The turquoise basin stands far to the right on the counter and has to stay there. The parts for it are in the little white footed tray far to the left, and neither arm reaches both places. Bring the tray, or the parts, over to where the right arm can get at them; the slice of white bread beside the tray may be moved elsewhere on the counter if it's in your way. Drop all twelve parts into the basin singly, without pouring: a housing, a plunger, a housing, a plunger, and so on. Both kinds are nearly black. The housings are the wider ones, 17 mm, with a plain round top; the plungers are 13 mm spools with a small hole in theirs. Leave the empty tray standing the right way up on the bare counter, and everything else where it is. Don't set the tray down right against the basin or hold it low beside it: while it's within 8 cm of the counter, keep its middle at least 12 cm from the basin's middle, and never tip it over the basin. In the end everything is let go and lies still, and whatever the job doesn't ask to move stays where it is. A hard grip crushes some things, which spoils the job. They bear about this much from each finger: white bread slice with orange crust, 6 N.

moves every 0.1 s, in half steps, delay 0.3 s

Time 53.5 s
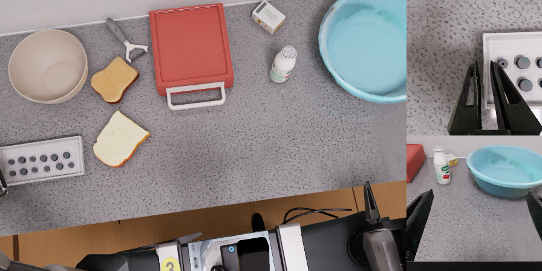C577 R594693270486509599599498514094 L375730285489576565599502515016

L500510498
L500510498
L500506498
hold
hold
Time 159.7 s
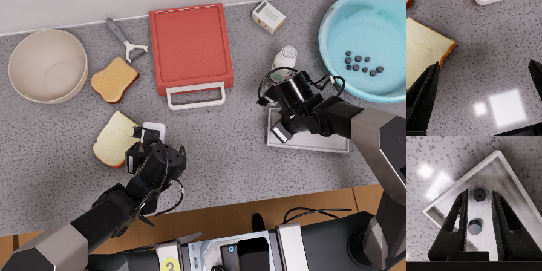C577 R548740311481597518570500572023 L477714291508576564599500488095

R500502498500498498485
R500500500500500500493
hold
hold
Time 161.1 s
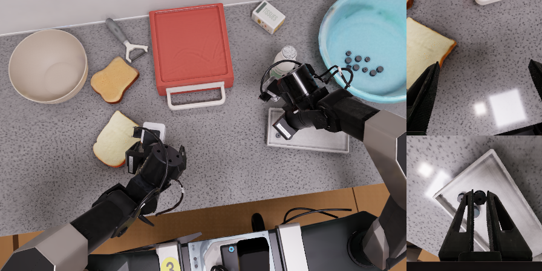C577 R548729311482597518569500572012 L477714291508576564599500488095

hold
R527472522
R559442544
R567436557504506503500
R564446553504508503500
R562464547502506500500
R564474549502506500500
R566488551500506500500
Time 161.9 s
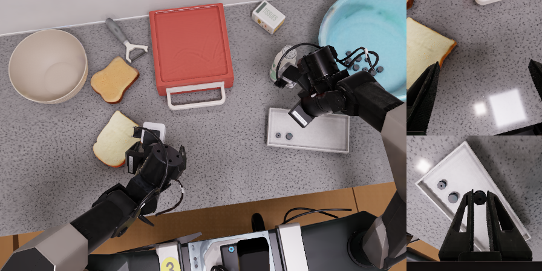C577 R558719318482597517568500573012 L477714291508576564599500488095

R568498551498506500500
R570506552498506500500
R570508550498506500500
R570508550498506500500
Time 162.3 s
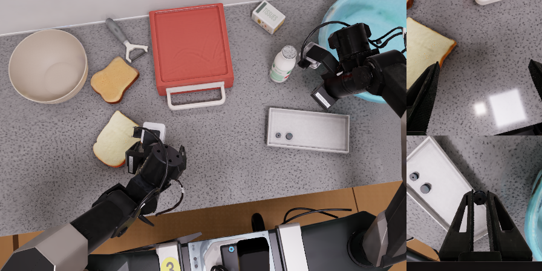C577 R569715327482597518569500573012 L477714291508576564599500488095

R570506550498506500500
R570512550498506500500
R570516548498506500500
R569528545498506502500
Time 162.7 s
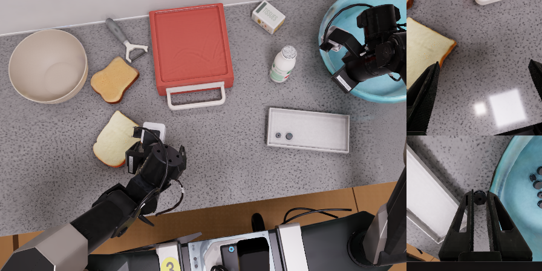C577 R581715336482597518569500572012 L477714291508576564599500488095

R565538545
R561552540
R556562536
R552566533
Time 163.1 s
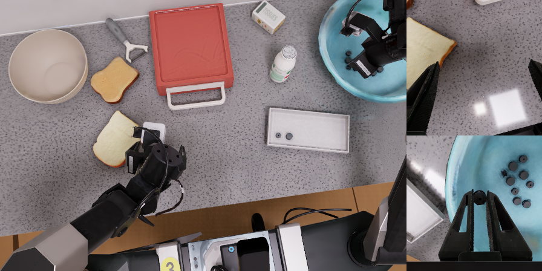C577 R592717345482596519570499571012 L477714291508576564599500488095

R550564533498504500500
R550566533
R537552523
R526536514
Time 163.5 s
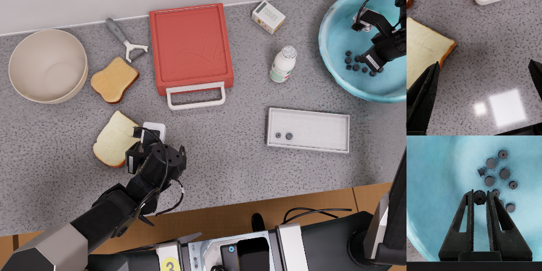C577 R601727351482597518571500570012 L477714291508576564599500488095

R513524508500502500514
R507518505500502500512
R481474477500502500507
R457432456500504500500
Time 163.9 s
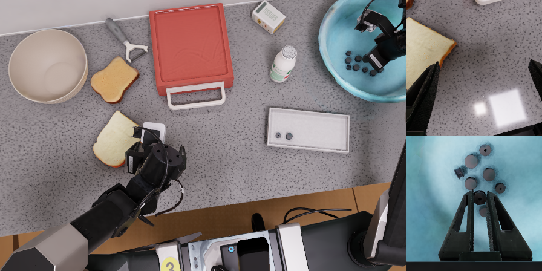C577 R606735354482597518572500570016 L477714291508576564599500488095

R466432469
R483454494508498499500
R498484502
hold
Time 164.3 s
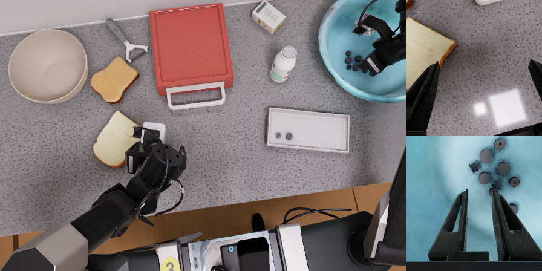C577 R601728349482597517573502568023 L477714291508576564599500488095

hold
hold
R479466477
R454434453500502500500
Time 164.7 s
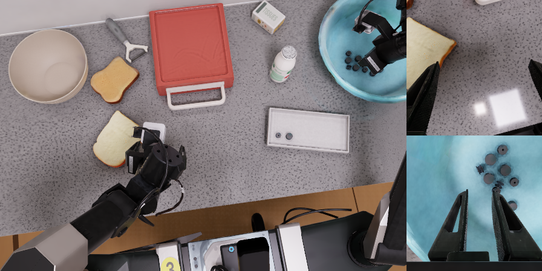C577 R601727349482597518573501568023 L477714291508576564599500488095

R441428446
R440442452506498499500
R442468448
R439484445504500501500
R439490443
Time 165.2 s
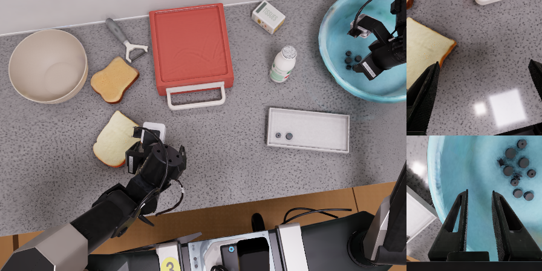C577 R593718340483597517575501566023 L477714291508576564599500488095

R439494443
R441498446
R441502446502498500500
R441506446
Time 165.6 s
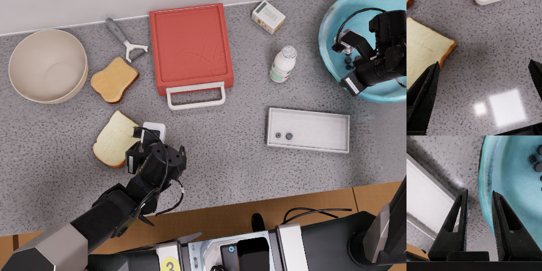C577 R582718330484597518577501564023 L477714291508576564599500488095

R441510444504498501500
R441512444
R441512444
R441514446502496502500
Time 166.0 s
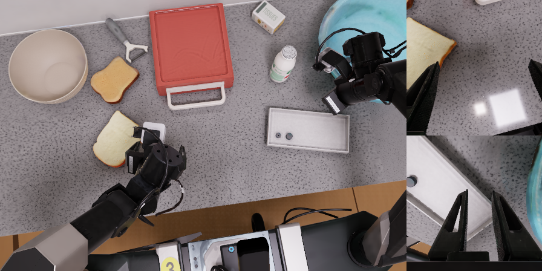C577 R572721320485597519578500563023 L477714291508576564599500488095

R443516446
R463510463
R470512470500496500500
R471518474
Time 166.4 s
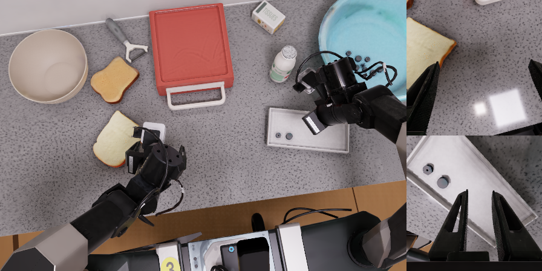C577 R562725310484597519579500562023 L477714291508576564599500488095

R469520472
R479516479
R487518488
R495520495
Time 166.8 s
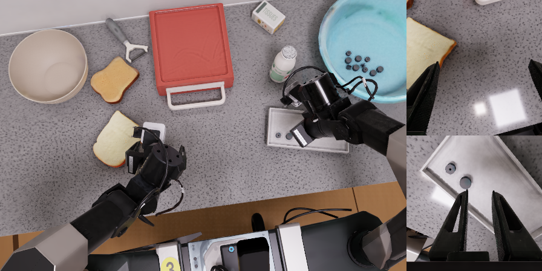C577 R557727305484597520578500562023 L477714291508576564599500488095

R499520496
R499520496
R498518498
R498518498
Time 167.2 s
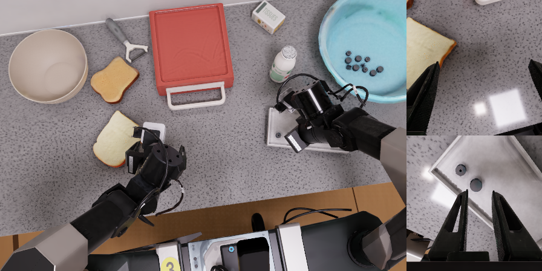C577 R555730304484597520578500563023 L477714291508576564599500488095

R498518498
R499514496
R498508498
hold
